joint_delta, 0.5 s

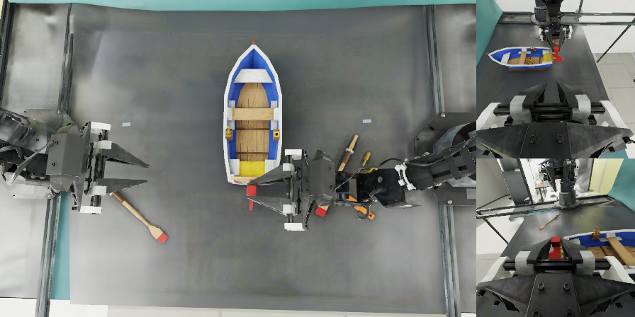R joints 19 14 51 23 -54 -5, -85 -14 105, -1 98 -22, 100 -1 -8, 20. L joints -30 -41 66 66 26 -80, -63 189 177, -3 -85 -53, -100 3 0, 22. Camera -149 -8 816, 18 3 -98, 2 -100 -3

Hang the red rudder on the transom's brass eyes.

R500509500497494504480 L500500500500500500501
